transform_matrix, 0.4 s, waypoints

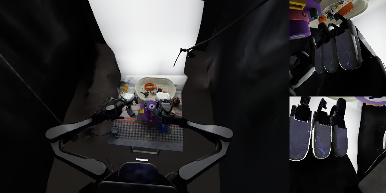R 445 -69 147, 14 63 -76, -98 21 -1, 87, tips 31 130 72, 33 14 80, 22 74 7, 37 72 -7, 50 71 -23. L 418 68 145, -13 -68 -72, 99 -6 -13, 87, tips 19 -129 80, 19 -15 83, 19 -76 9, 34 -74 0, 49 -77 -18. Camera -94 -8 1162, 52 1 -86, 4 -100 1
right matrix: -0.158 -0.977 0.142 0.445 -0.746 0.213 0.631 -0.069 -0.647 -0.006 -0.762 0.147; gripper: 0.087; thumb: 0.031 0.130 0.072; index: 0.033 0.014 0.080; middle: 0.022 0.074 0.007; ring: 0.037 0.072 -0.007; little: 0.050 0.071 -0.023
left matrix: -0.045 0.990 -0.132 0.418 0.734 -0.056 -0.677 0.068 -0.677 -0.127 -0.725 0.145; gripper: 0.087; thumb: 0.019 -0.129 0.080; index: 0.019 -0.015 0.083; middle: 0.019 -0.076 0.009; ring: 0.034 -0.074 0.000; little: 0.049 -0.077 -0.018

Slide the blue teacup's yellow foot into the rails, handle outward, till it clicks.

right matrix: -0.154 -0.981 0.120 0.448 -0.752 0.195 0.629 -0.049 -0.640 0.007 -0.768 0.124; gripper: 0.093; index: 0.033 0.015 0.080
left matrix: -0.042 0.991 -0.126 0.419 0.736 -0.055 -0.675 0.071 -0.676 -0.121 -0.727 0.145; gripper: 0.093; thumb: 0.019 -0.128 0.080; index: 0.019 -0.016 0.083
